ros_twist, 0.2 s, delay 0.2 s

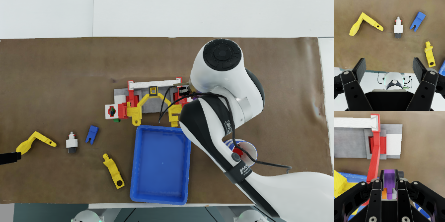R 594 -103 201, -1 -1 -100, 8 -100 1, 22. L 388 485 308, 0 0 -100, 8 -100 0, 81. Camera 459 2 858, 12 0 -99, -1 -100 0

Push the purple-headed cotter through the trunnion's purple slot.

right_twist: {linear: {x: 0.018, y: 0.000, z: -0.003}, angular: {x: 0.01, y: -0.03, z: 0.01}}
right_gripper: {position: 0.036}
left_twist: {linear: {x: 0.000, y: 0.000, z: 0.000}, angular: {x: 0.00, y: 0.00, z: 0.00}}
left_gripper: {position: 0.081}
